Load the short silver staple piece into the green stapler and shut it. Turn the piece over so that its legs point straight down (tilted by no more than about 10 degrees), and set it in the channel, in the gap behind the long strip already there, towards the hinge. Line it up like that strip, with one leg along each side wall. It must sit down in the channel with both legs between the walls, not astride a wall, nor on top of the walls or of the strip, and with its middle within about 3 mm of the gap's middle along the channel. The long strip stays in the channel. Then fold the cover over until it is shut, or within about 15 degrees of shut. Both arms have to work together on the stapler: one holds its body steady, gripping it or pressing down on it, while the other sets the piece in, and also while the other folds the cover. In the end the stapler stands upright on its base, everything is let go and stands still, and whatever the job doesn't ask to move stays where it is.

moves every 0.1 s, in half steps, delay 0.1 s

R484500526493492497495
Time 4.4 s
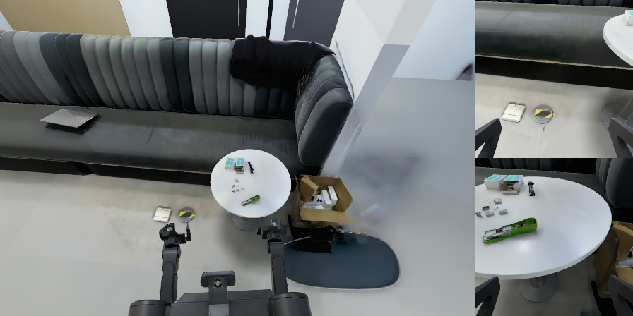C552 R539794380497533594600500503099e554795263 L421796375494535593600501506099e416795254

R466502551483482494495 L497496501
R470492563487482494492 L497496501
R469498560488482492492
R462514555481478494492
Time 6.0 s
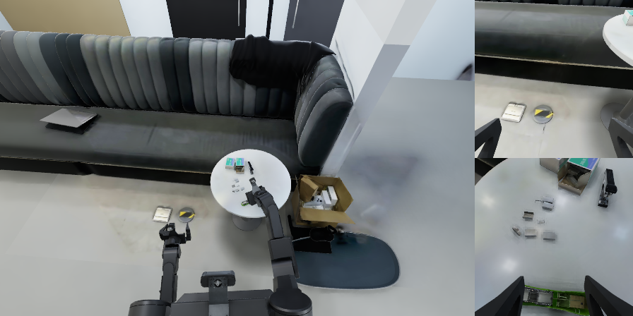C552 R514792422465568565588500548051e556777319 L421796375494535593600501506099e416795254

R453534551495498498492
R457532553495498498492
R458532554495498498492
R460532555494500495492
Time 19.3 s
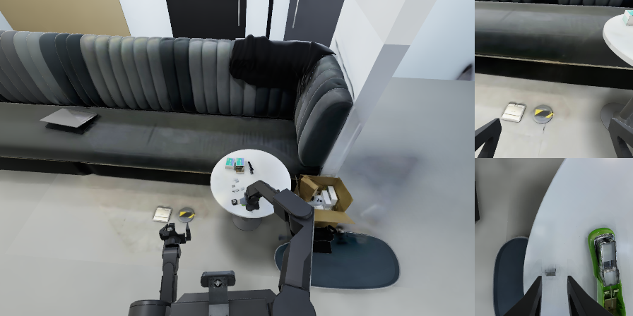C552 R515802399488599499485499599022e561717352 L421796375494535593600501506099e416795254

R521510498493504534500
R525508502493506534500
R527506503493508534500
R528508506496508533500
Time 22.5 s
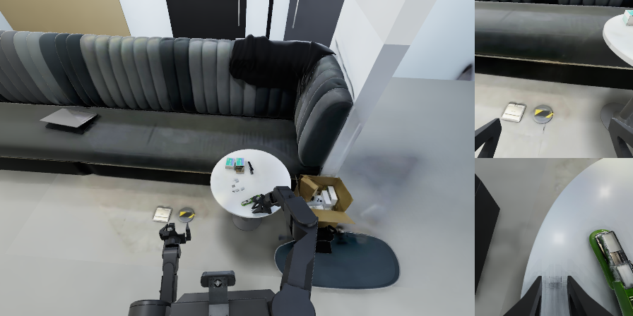C552 R519809399429570491487500599022e565727349 L421796375494535593600501506099e416795254

R497504501
R496502500
R494502499
R492502499
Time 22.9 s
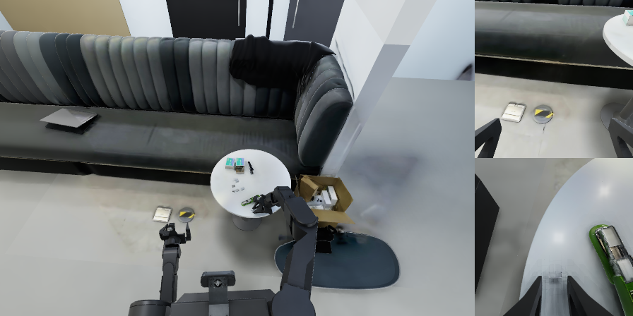C552 R519809399429570491488500599022e565727349 L421796375494535593600501506099e416795254

R492502499
R492500499
hold
hold
hold
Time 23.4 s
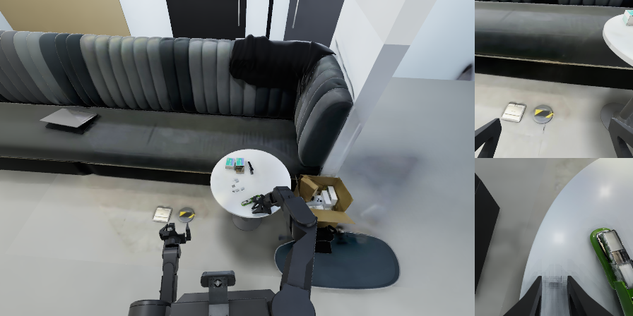C552 R518809399429570491487500599022e564727349 L421796375494535593600501506099e416795254

R496502500
R494504499
R494504499
hold
R499500502500502500495
R499500502500502500495
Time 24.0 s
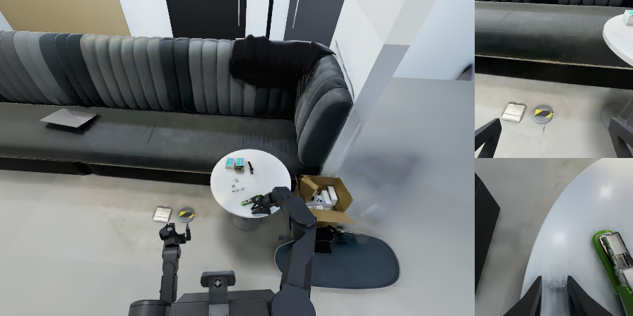C552 R517810398429570490487500599022e564728349 L421796375494535593600501506099e416795254

R501500503500500500492
R501500503500500500492
R501500503501500498493
R500500500501500498495
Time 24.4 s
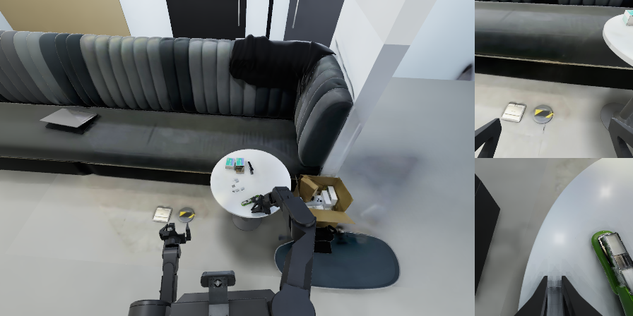C552 R517810399429570490487500599011e564728349 L421796375494535593600501506099e416795254

R502500501500500500495
R502500501502500501495
R503500499500500500495
R501500498500500500506
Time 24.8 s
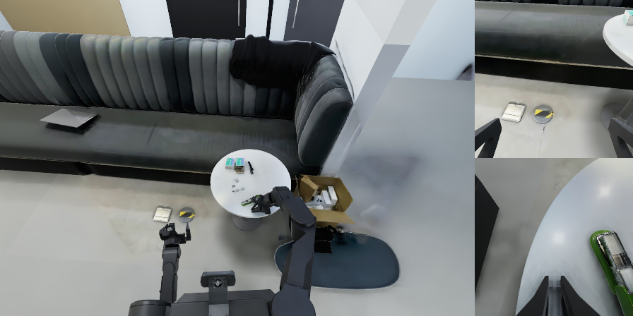C552 R517810399429570491487500599010e564728349 L421796375494535593600501506099e416795254

hold
hold
hold
R501490498502500486500
R501480498504500471500
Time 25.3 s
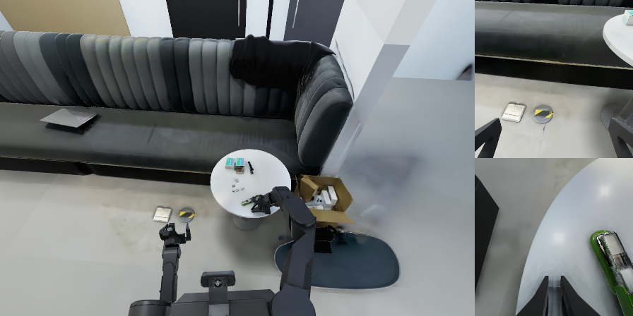C552 R517810400433574492489500599010e565727349 L421796375494535593600501506099e416795254

R500476496505496469500
R498476499505498469500
R493480501505498469500
R490480502506496472500
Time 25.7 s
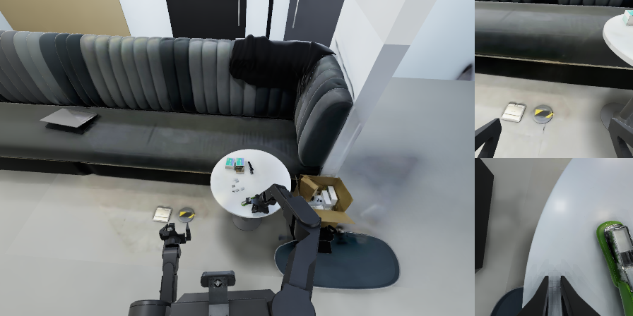C552 R518810398456589493488502599010e568725348 L421796375494535593600501506099e416795254

R491480505507496470500
R486480507509498471500
R480478506509496471500
R475480502505492469500
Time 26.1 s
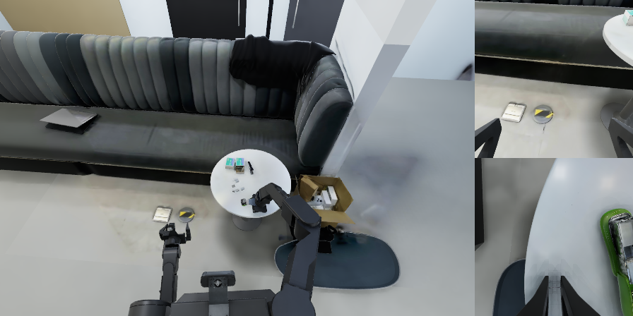C552 R520809398479598497490501600010e566724349 L421796375494535593600501506099e416795254

R476480505506494468500
R480480506508496468500e469492510
R481480503507494470500e471494511
R477484503506496472500
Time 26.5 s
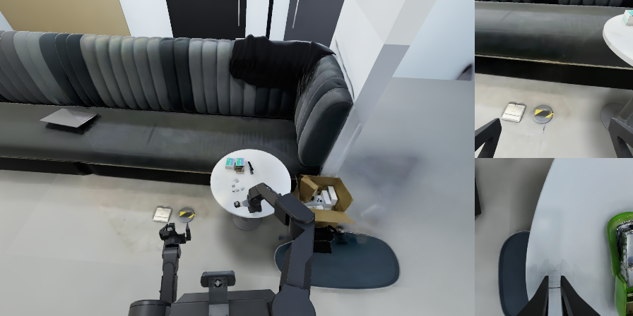C552 R520808398506600500489501599010e560723352 L421796375494535593600501506099e416795254

R477486503507496470500
R479484504505496469500
R484484506505496469500
R486486511508498468500
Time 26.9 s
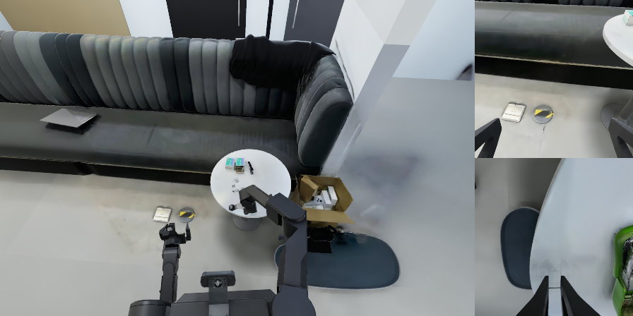C552 R517808397530595503487501599010e551724353 L421796375494535593600501506099e416795254

R492492512508500467500
R500496511507500466500
R499502508505500480500e447482507
R497504507e464476508
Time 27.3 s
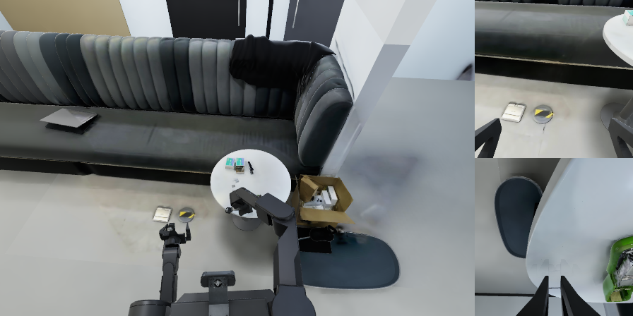C552 R515809397548588505488501599010e542724355 L421796375494535593600501506099e416795254

R512492516505498494500
R507492514
R506496511
R502498510e481484503
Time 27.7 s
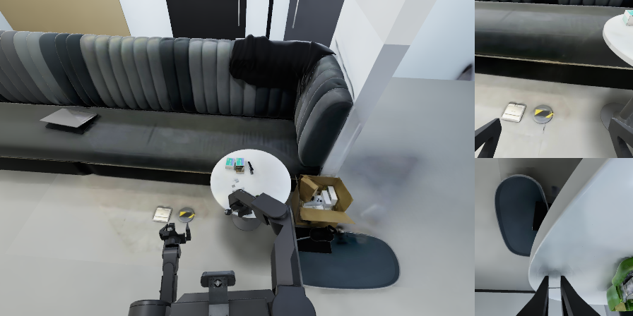C552 R516810397550586506487501599010e538722355 L421796375494535593600501506099e416795254

R502498510e481484503
R504496511
R500494509502502501514
R500494509502502501514
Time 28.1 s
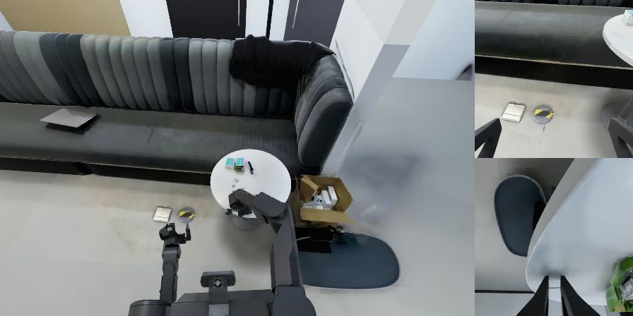C552 R517810398550586506487500599014e537721356 L421796375494535593600501506099e416795254

R499494506502500501509
R498494504
R497496501
R497496501
R499496502
R498496504
R499496502
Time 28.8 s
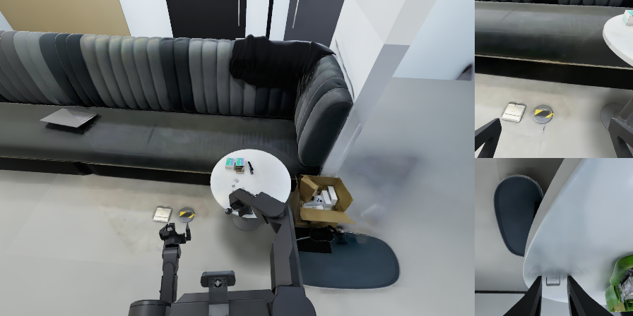C552 R517810399550586506488500599022e537721356 L421796375494535593600501506099e416795254

R499496502
hold
hold
hold
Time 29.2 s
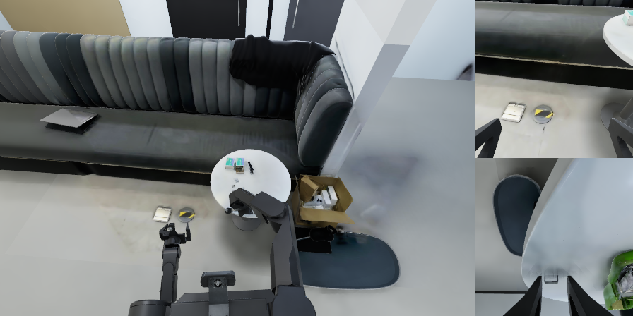C552 R517810399550586507488499599022e537720356 L421796375494535593600501506099e416795254

hold
R498490499
R500478500
R500476500504510506500
R502480501510520513500
R510488498512526518500
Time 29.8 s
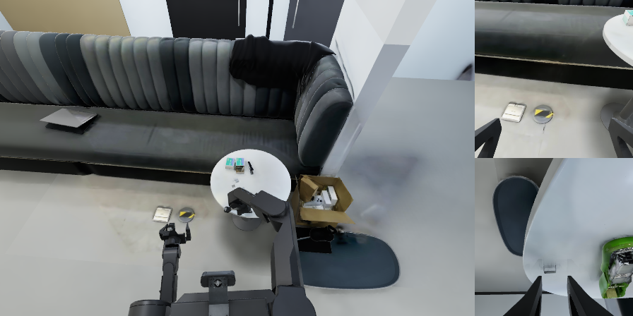C552 R516806399548587508493495600022e539718356 L421796375494535593600501506099e416795254

R503490497514528524500e551478499
R497490497514526524500e545476498
R503488497514522517500
R508498488511524520500 L526498516499512502500
